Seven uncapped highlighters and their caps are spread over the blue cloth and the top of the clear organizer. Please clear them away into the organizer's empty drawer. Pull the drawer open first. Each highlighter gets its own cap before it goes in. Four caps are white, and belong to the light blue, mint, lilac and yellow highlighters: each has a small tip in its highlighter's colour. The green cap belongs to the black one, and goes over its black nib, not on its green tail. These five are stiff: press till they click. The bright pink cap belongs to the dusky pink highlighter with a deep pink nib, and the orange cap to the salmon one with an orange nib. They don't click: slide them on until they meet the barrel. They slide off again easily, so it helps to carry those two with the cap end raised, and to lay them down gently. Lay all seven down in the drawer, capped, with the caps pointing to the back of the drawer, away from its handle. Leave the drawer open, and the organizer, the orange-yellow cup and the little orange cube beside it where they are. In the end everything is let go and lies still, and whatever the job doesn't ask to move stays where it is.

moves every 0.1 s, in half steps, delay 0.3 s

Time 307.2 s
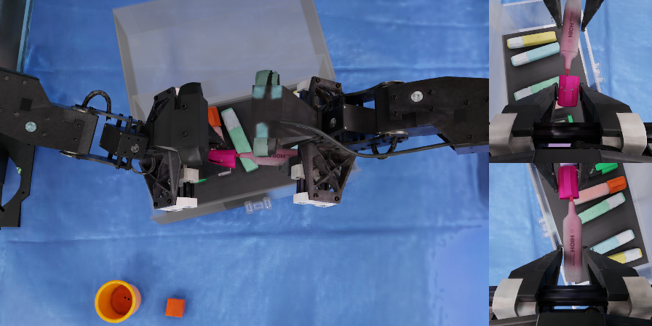C576 R506663291455589502505500600024 L487666290571571503505500400025

R488516493 L519494499
R488516493501498497490 L516492499502500496490
R490514492 L514490500
R495514493 L512490499
R498514494 L509492499
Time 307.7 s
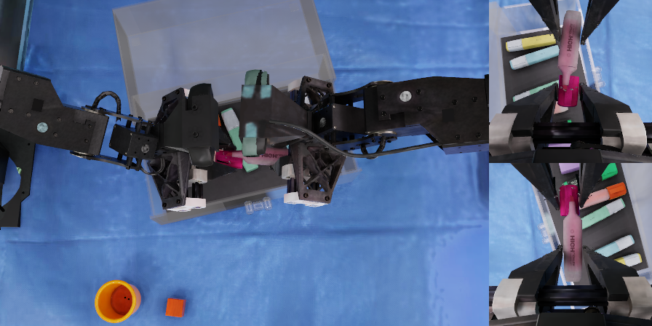C576 R503663291454589502505500600024 L490666290570571504505500400025

R498514494 L508490497
R498512494 L508488497
R498512494 L507490500
R498512494 L507490500
R500512493 L509488499
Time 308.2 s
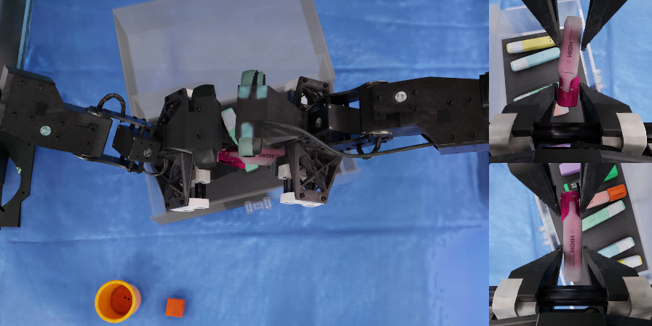C576 R503663291454589502505500600024 L490666290571571504505501400025

R500510493 L509488499
R498508494 L507486500
R501508494 L507488500
R501510494 L507488500
R498508494 L507488500
R501510494 L507488500
R501510494 L507488500
R501508494 L507488500
R501508494 L507488500
R498508494 L507488500
R501508494 L507488500
R502504496 L500494500499500498490
R505500497501500502490 L494502502498498501490
R515502497500500500490 L488500501500500500490
R521502498 L484498501
